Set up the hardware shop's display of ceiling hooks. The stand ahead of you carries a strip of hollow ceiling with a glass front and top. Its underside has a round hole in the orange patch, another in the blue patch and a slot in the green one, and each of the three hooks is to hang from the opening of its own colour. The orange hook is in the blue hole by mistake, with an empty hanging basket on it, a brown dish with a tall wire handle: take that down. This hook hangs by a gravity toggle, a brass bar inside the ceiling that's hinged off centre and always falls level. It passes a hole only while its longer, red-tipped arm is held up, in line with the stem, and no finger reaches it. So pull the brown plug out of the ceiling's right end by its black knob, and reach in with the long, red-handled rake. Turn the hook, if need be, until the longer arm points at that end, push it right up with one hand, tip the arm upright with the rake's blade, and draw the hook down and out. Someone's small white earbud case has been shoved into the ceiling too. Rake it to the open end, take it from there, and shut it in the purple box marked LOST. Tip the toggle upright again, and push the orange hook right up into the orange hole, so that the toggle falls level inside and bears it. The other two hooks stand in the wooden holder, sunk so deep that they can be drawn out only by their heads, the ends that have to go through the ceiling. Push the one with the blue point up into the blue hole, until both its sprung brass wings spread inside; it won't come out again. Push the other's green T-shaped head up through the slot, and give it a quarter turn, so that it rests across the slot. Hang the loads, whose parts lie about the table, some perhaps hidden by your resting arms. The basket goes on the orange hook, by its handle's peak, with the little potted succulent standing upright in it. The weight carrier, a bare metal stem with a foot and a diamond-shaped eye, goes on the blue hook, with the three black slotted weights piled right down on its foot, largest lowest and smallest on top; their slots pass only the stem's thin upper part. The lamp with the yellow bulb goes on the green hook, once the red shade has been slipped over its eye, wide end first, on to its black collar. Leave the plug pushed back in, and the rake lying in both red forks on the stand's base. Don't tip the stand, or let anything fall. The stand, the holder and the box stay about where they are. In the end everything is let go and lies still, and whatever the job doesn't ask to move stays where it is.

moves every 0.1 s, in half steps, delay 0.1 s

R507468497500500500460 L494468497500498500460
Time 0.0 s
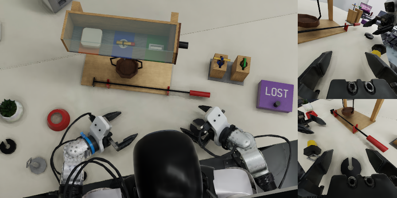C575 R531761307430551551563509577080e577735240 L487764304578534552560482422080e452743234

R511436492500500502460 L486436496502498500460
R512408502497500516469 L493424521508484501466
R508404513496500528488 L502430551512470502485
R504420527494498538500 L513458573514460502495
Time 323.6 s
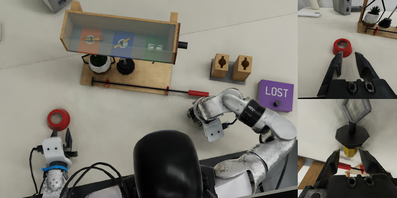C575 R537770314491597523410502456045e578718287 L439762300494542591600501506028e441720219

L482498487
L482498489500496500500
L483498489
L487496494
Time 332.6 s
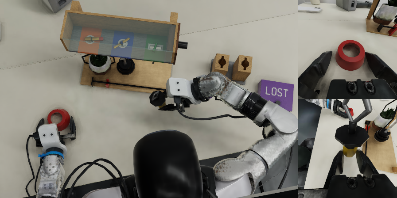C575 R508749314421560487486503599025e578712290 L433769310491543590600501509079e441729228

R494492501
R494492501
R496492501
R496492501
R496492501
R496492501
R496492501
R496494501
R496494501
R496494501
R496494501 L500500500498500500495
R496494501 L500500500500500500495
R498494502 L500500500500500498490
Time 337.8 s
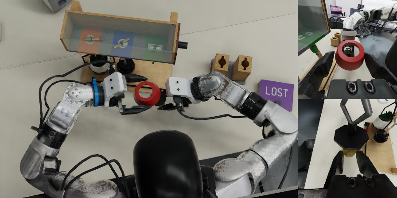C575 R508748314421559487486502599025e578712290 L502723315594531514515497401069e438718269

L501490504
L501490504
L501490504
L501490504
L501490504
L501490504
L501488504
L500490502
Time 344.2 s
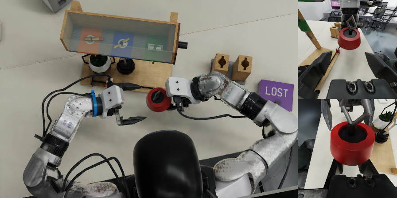C575 R507748314420559487486502599025e578712290 L496740313592534518519502402079e437724262

R498504510502514500490 L472486498540474492500
R497508520502526502490 L474482500542472493500
R494512525501538504490 L474482500542472493500
R495514532499544504490 L472484500541472494500
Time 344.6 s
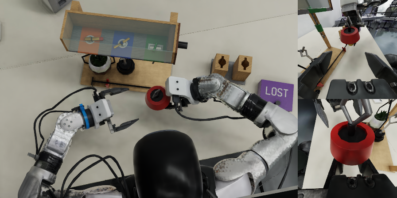C575 R507749316419559496495500600025e578713289 L491740312589524539535519408079e435725251

R495514532501546504490 L472486498541472494500
R493514531501546504490 L472486496539472494500
R493514531501546504490 L472488498533468495500
R493514531501546504490 L467494501527462496500
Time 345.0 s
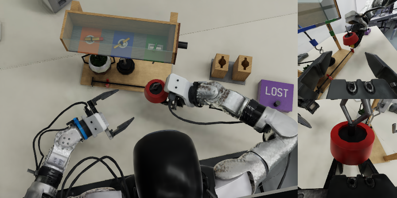C575 R506752322420556519523499597025e579716287 L485738312581510558551536422079e436728243

R497514532502546502490 L471498501514460498500
R497514532502546502490 L475498502507458497500
R497516532501546504490 L479500503496458497500
R497516532501548504490 L479504505490458496500
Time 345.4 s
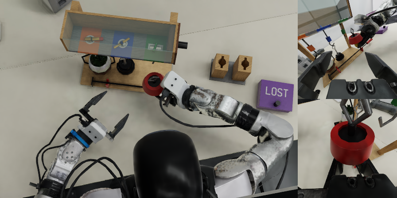C575 R505754328427554542549499587025e577721287 L480738312564504577569541441079e438729236

R497516532501548504490 L479504503486458496500
R499514534501548504490 L477506502483458495500
R501514531502542502490 L468504497481460493500
R504512527502538502490e469540491 L459502493477462490500
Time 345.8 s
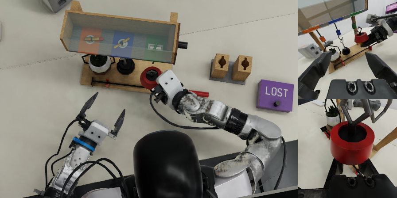C575 R503756334440552561571500571025e572727287 L476739313542508590584536458079e438727231

R503510517502522500490e479528491 L443498487474464486500
R505506509502510498490 L434492483472466483500
R509502506503504494490 L426486480473470481500
R504502499 L424480480475472482500
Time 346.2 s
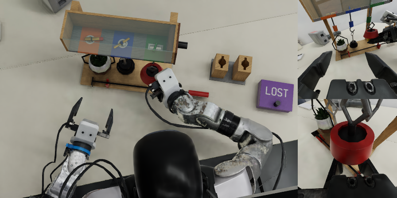C575 R503757337448551568580501561025e569732286 L465738311522520595593524473079e437721227

R501502496 L441480487482480485500e493440481
R499502496 L447480488484484485500e497446483
R497502495 L449482488486486486500
R497502495 L445484487486484486500
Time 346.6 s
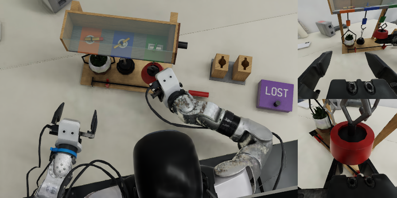C575 R504757337449551569580500560025e569732286 L454736309513531594598513483079e436711223

R497502495 L455488489487488490500
R499502496 L473494492491492494500
R499502496 L477498492491494494500
R499502496 L477502492491494494500
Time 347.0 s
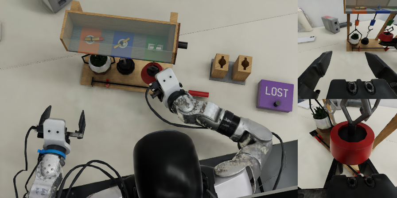C575 R504757337449551569580500560025e569732286 L448733308509535593599507488079e437707221

R499502496 L475502490491492494500
R499502496 L477504490491492494500
R499502496 L479504491491494494500
R499502496 L479504491490494496500
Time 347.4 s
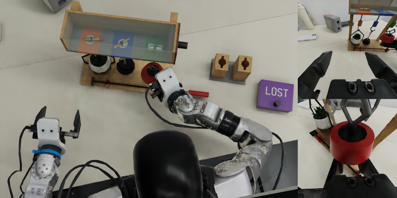C575 R504757337449551569580500560025e569732286 L445732307507537592599504491079e437706220

L477504490490494496500
L483504491492494497500
L489506494494496497500
L493508495
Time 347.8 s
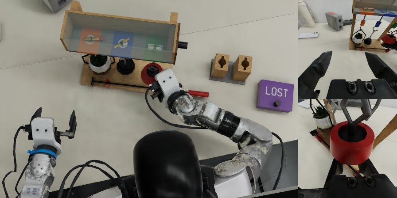C575 R504758336449551569580500560025e569732286 L442731306506540592600502493079e437705219

L495508495
L495510493
L495510493
L495508495
L495508495
L495508495
L495510493
L497510493
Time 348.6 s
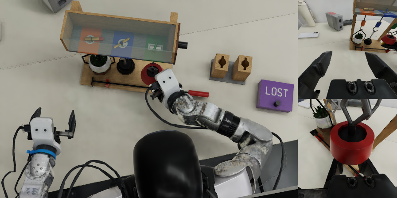C575 R504758336449551569580500560025e569732286 L442731306505540591600502493079e437705219

L497506495
L496506497
L496506497
L496506497
L499506496
L499506496
L499506496
L498506498
L498506498
L499506496
R496500510502502502490 L499508496
R495502519504504503490 L499506496
R502502527504504503490 L499506496
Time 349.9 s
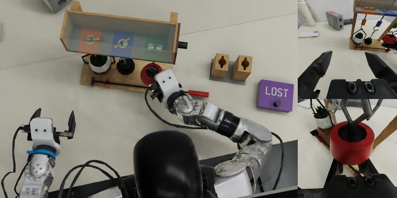C575 R503758337448551569580500560025e568732286 L442732306505541591600502493079e437704219

R507500530 L499506496
R508498528 L498506498
R509498530 L498506498
R508502528 L499506496
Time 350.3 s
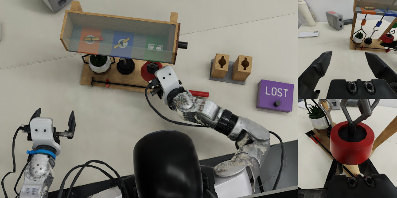C575 R504759340449551569580500560025e567732287 L442732306505541591600502493079e437704219

R508504526 L499506496
R505502519 L499506496
R504502515 L498504498
R502504514 L498506498
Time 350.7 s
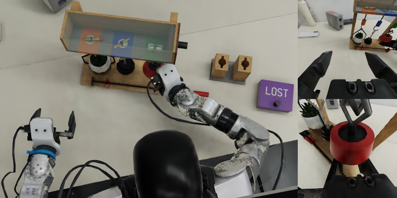C575 R505761343449551570581500559025e567732287 L442732306505541591600502493079e437704219

R502504512 L499506496
R502508511 L499506496
R501508508 L499506496
R501508506 L498506498
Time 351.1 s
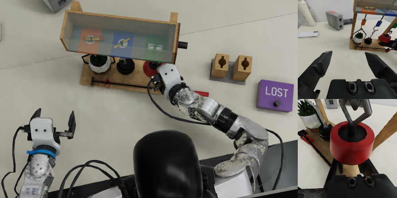C575 R505762344449550570581500559025e566733287 L442732306505541591600502493079e437704219

R501506504 L498504498
R501502504 L499506496
L499506496
L499506496
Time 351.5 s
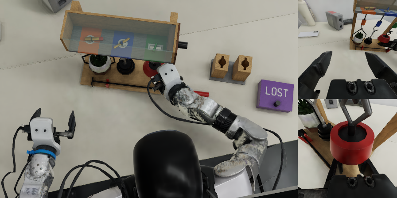C575 R505763344449550570581500559025e566733287 L442732306505541591600502493079e437704219

L499506496
L499506496
L498506498
L498506498
L499506496
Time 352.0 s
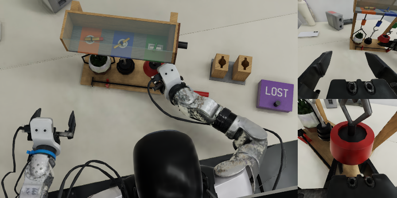C575 R505763344449550570581500559025e566733287 L442732306505541591600502493079e437704219

L499506496
L499506496
L499504496
L499504496
R500500500500500500514 L498504498
R500500500500500500510 L496506497
R500500500500500500509 L497506495
L497508495
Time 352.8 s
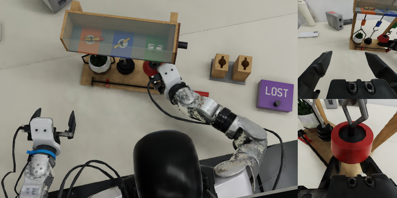C575 R505763345449549570581500559035e566733287 L442732306505541591600502493079e437704219

L499506496
L499506496
L499506496
L499506496
R506498489 L498506498
R513496480 L498506498
R522486465 L497506495
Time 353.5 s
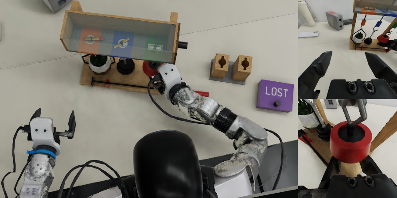C575 R506763344449549570581499559035e567733286 L442732306505541591600502493079e437704219

R527476458 L497508495
R528458450 L497506495
R527444448 L497506495
R527436444 L497506495
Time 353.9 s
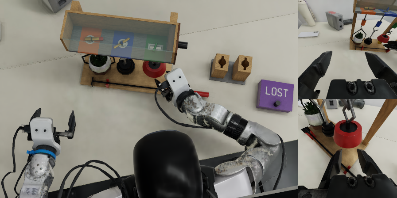C575 R511758337450549571581498559035e574730283 L442732306505541591600502493079e437704219

R529432444 L498506498
R527438446 L498506498
R524444449 L497506495
R514466466 L497508495
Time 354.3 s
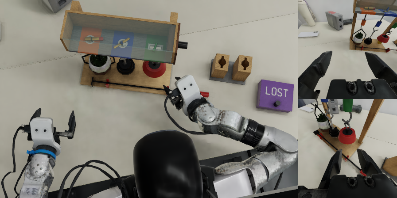C575 R517747329449549571581498559035e582723279 L442732306505541591600502493079e437704219

R505484483 L499506496
R501498494 L496506497
R505504497 L497506495
R505504497 L499506496
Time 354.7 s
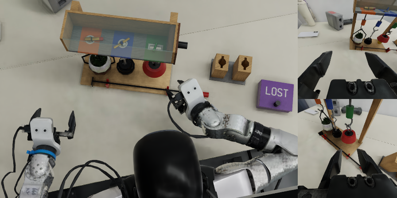C575 R518744326448548571580499560035e584720277 L442732306506541591600502493079e437704219

R505504497 L497506495
R505504497 L498506498
R504504499 L498506498
R506506499 L499506496
R506506499 L499508496
R506504499 L499506496
R506504499 L499506496
R506504499 L499506496
R504506499 L498506498
R504506499 L498506498
R504506499 L499506496
R504506499 L499506496
R504506499 L499506496
R504506499 L498504498
R504504499 L498504498
L499506496
L499506496
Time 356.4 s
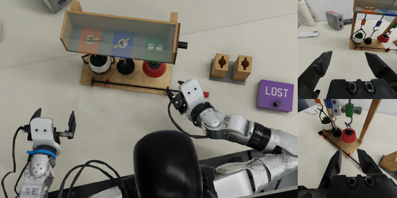C575 R518744325449549570581500559035e584720277 L442732306506541591600502493079e437704219

L499506496
L498506498
L498506498
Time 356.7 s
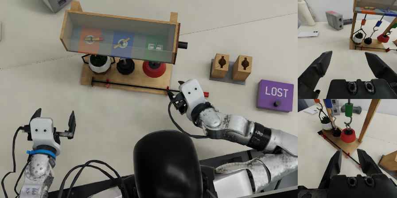C575 R518744325449549570581500559035e584720277 L442732306506541591600502493079e437704219

done
